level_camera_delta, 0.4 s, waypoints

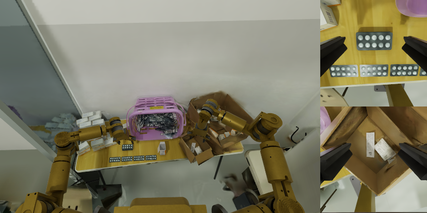R 251 1089 611, 6 98 17, 96 -1 -30, 78. L -268 1161 624, 0 99 15, 100 0 5, 89. Camera 1234, -1 76 65, 100 1 0

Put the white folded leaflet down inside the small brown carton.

R500497501500499501513 L500500500500499501502
